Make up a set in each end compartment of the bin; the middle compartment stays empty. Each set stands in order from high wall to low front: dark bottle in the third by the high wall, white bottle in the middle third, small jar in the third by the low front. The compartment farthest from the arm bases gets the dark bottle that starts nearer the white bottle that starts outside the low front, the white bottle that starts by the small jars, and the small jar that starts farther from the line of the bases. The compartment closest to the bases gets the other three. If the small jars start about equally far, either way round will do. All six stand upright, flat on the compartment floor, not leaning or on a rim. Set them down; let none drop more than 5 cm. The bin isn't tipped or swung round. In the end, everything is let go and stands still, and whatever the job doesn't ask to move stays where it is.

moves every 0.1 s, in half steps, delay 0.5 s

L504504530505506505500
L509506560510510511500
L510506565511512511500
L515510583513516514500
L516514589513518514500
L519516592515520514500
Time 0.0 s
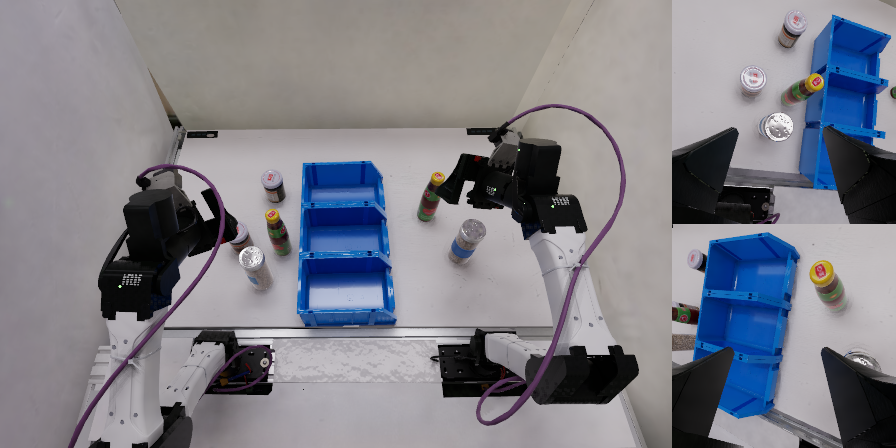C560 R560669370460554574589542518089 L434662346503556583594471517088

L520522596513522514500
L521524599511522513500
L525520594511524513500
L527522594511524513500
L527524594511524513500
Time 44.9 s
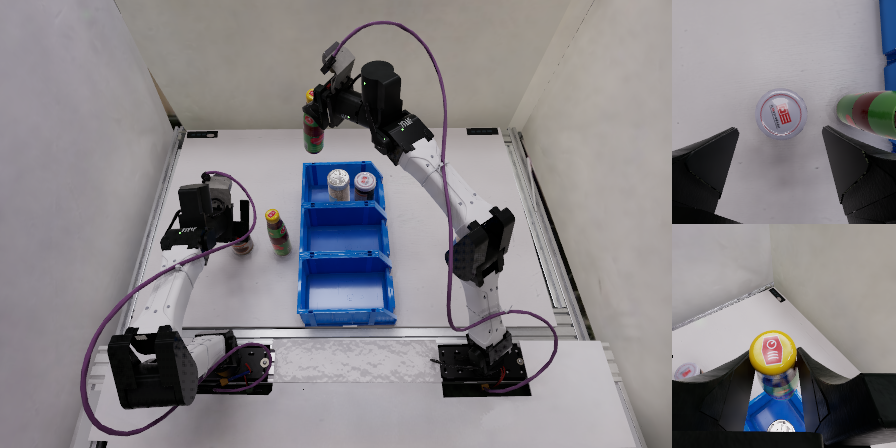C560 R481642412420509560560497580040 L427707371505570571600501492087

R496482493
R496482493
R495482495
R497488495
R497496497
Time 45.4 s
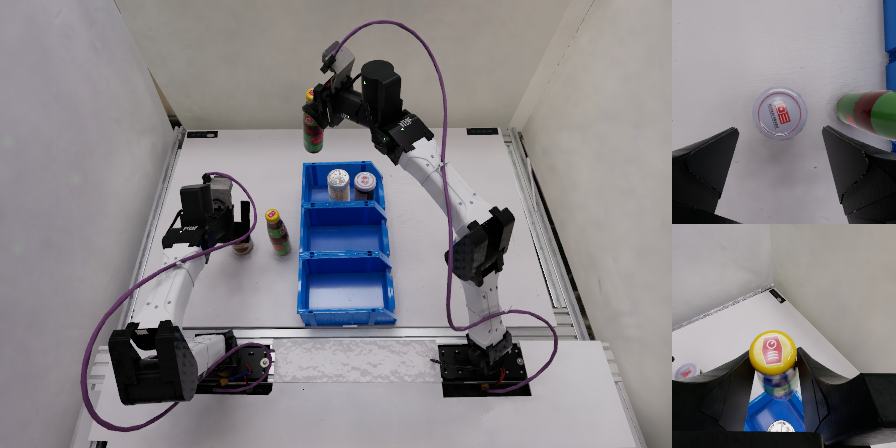C560 R481642412420508560560497580040 L428708371505572569600499493087

R498504499
R498506499
R500504500
R499522504495502495490 L503512519506502502500
R497540510492502490490 L506526539510504503500
R494562515491504487490 L505544543508504502500
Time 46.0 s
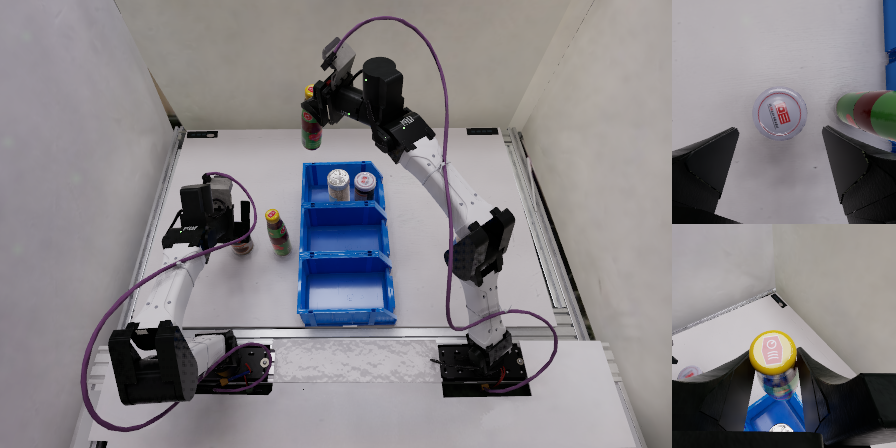C560 R481639412419506559558496581040 L428708371505572569600499493087

R492580523491506487490 L504556538503502503500
R495580519494506490490 L504548524501502502500
R498580516495504495490 L504538516499502502500
R501570513 L504522509501500502460
R507542506501504502490 L503512505501500502460
R508516500506504508490 L504506501501500502460
R511502499509504513490 L502504501499500504460
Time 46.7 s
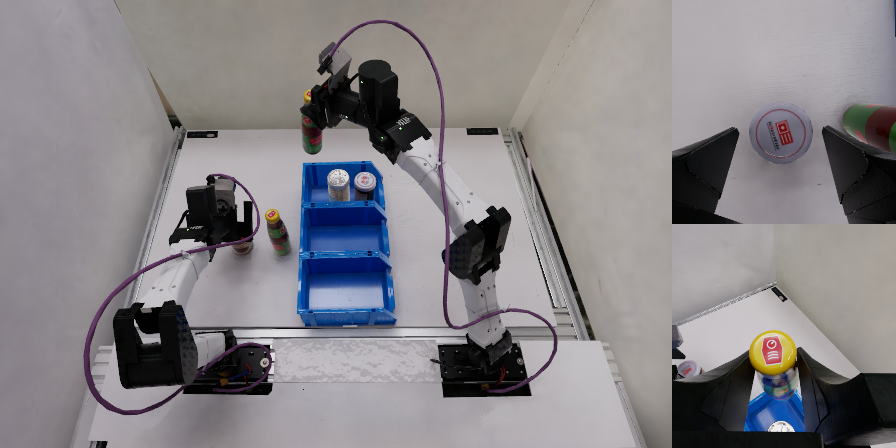C560 R479645413419512558558496581040 L428717376505572569600499493087

R512498495508506515490 L502504501499500504460
R515492492508506515490 L502504501499500504460
R515482492508504515490 L501492502501500502490
R515474492510504515490 L503478505
R515474492510504515490 L503462505503500503490
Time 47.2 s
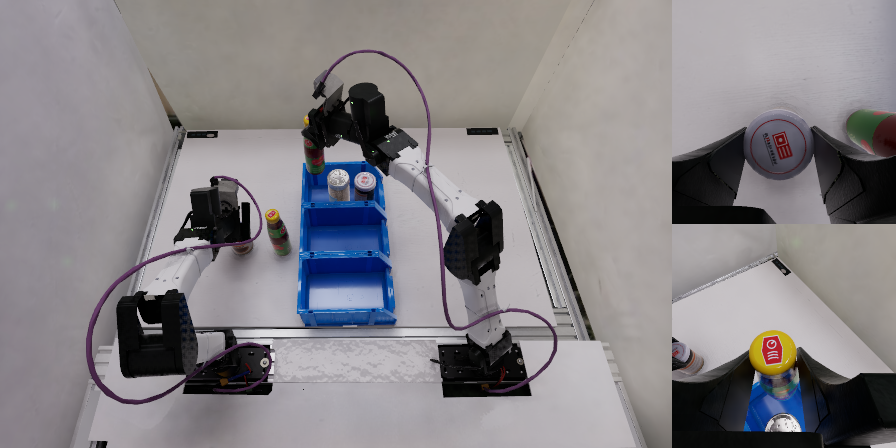C560 R478665415420520557558499582040 L428719377506572570600499493062

R515478492508504515490 L502444507505500503490
R514486493507504512490 L504428499
R514494495507504512490 L505414497508500502490
R512502495506504510490 L511400490512500501490
R511514497504504509490 L517392484514500502490
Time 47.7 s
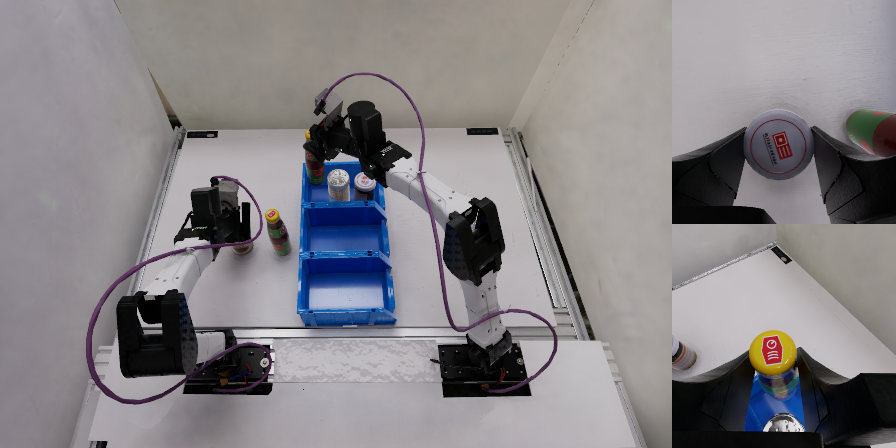C560 R478676415420520557558500581040 L428719376505572569600499493062

R511516497504504509490 L524396473514502502490
R511518499504504509490 L526404464512502501490
R511522499504504509490 L530410458512502501490
R510524501502504507490 L530414456512500501490
R508530500502504507490 L532414459512498501490
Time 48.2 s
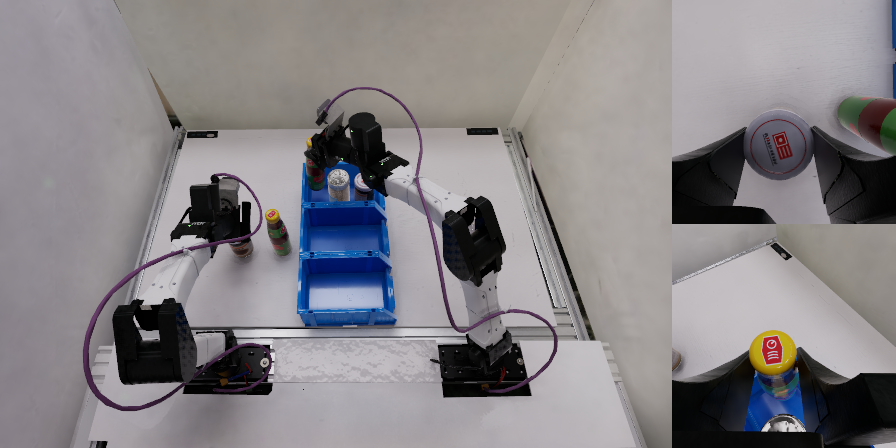C560 R478683414420519557558500581040 L430712372506575566600499492062

R508538500500504506490 L533414461512498501490
R508546502498504506490 L536416466512496501490
R508554500497504503490 L538418467515496500490
R508554502495504503490 L543420470515494500490
R510554501494504500490 L545420473515494498490
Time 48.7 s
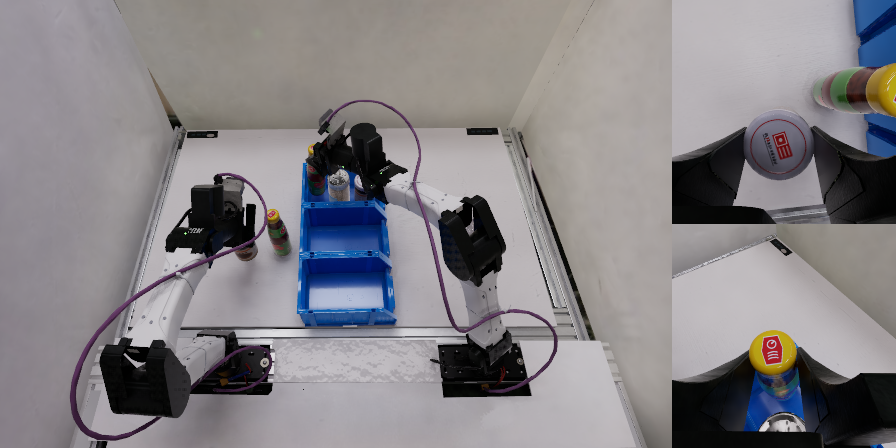C560 R478688414420517557558500581040 L437702363510574566599499487062

R511560497488504497490 L547420477515494498490
R514568493485504496490 L550422482516492496490
R514566493485504494522 L554426485516492496490
R514566493483504493522 L556432490514492495490
R514560493485504494521 L560440493514492495490
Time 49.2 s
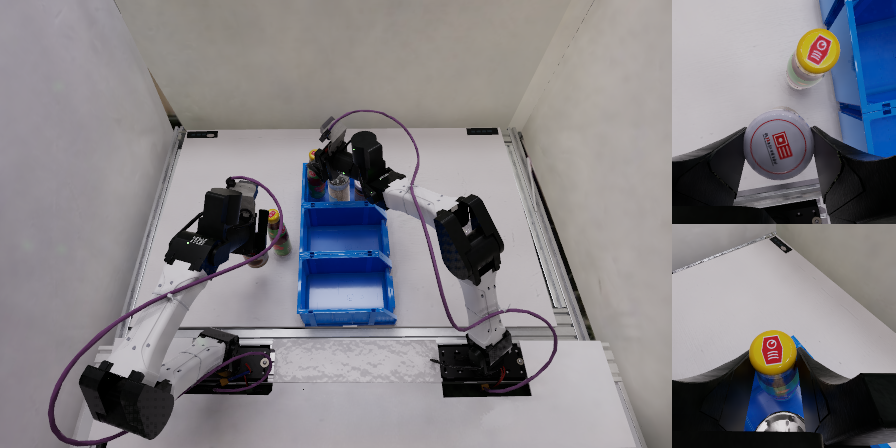C560 R478693414420517557558500581040 L448694355513574566598499481062

R517572490480504490500 L561442496514492495490
R531578475471504486500 L565446497514492493490
R545578462465504482500 L566446499514492493490
R565568449462504479500 L568450502515492492490
R581556437459506477500 L570454500515494492490
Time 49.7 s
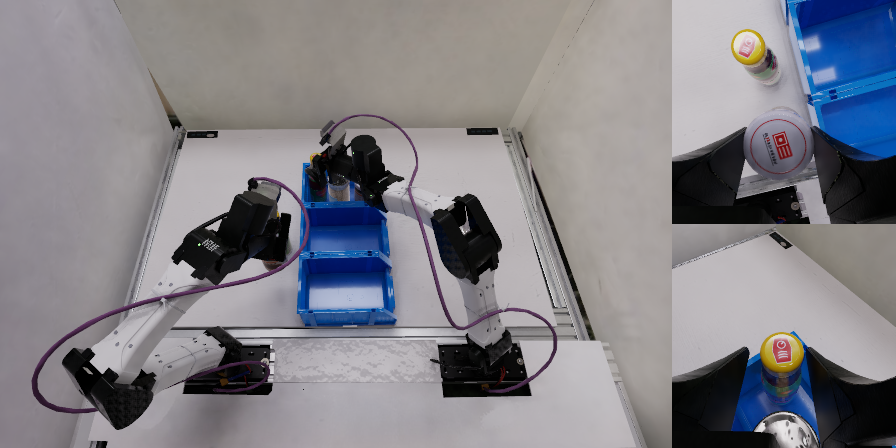C560 R478694414420514558558499581061 L462687349517573566597499476062

R595554430457510474505 L564456502515494492490
R612562430456514472505 L557458505515494492490
R616586436452518469500 L547458509517492492490
R594608451454516469500 L527456514516490494490
R594612449454518469500 L529456514517492492490
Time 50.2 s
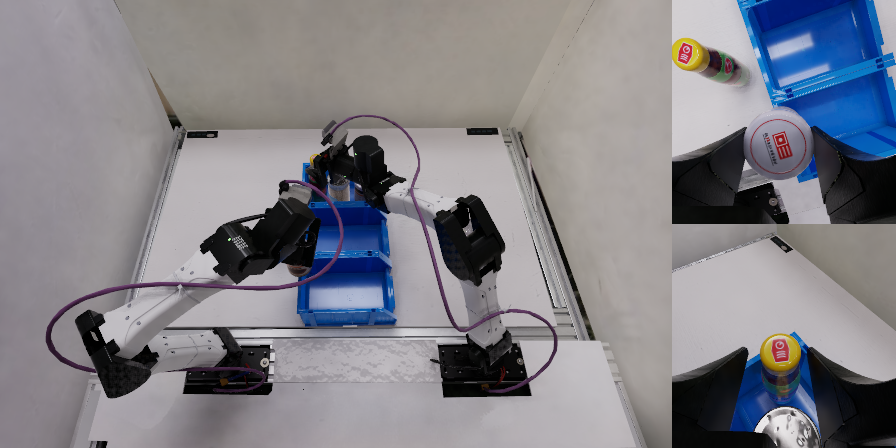C560 R480692411419516557558499582061 L478685345521573565596498471062

R575618458458514472500 L518454517517490492490
R595612447458518470500 L529456514517494492490
R606592445462522471500 L539458510515496492490
R620588437461524469505 L551458510515496492490
R628582433461526469505 L558460509515496492490
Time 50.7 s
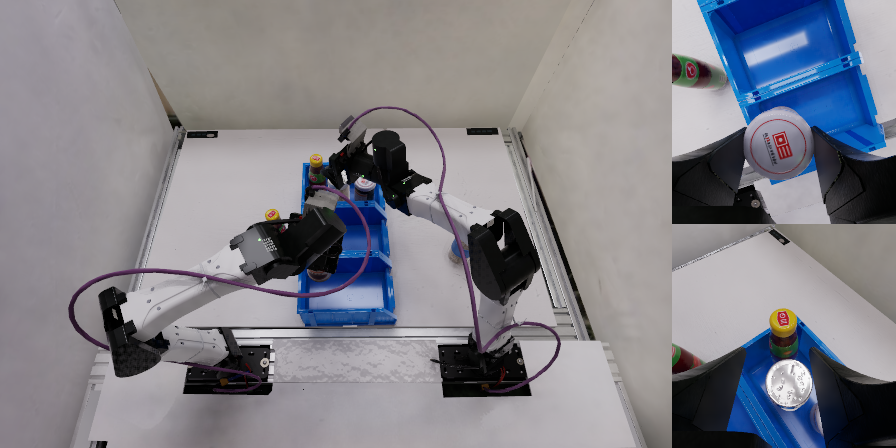C560 R491684403422521559561501579065 L488686342522574564595498469062

R603590447462520471500 L540458513515494492490
R600604444459520468500 L536458514515494490490
R576616454460516471500 L520454518517492490490
R565626459460514473500 L515450521517492490490
R579614451460516473500 L528454518517494490490
